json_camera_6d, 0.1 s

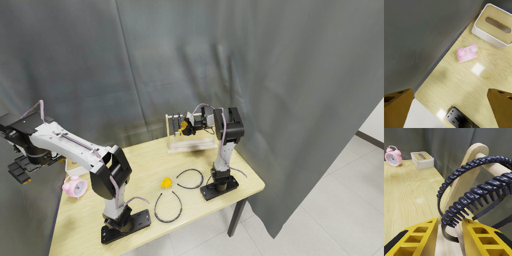R -66 3 991, -95 16 28, 9 -70 70, 28. L -530 146 593, -43 62 66, 47 -47 75, 94. Camera 787, 0 -79 -62
{"right": {"position": [-0.066, 0.003, 0.991], "rotation": [-0.306, -0.693, -0.653, 0.091, -0.704, 0.704], "gripper": 0.028}, "left": {"position": [-0.530, 0.146, 0.593], "rotation": [-0.771, -0.632, 0.083, 0.466, -0.470, 0.750], "gripper": 0.094}}

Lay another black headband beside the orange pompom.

{"right": {"position": [-0.066, 0.015, 0.992], "rotation": [-0.308, -0.709, -0.635, 0.089, -0.686, 0.722], "gripper": 0.028}, "left": {"position": [-0.530, 0.146, 0.593], "rotation": [-0.771, -0.632, 0.083, 0.466, -0.470, 0.750], "gripper": 0.094}}
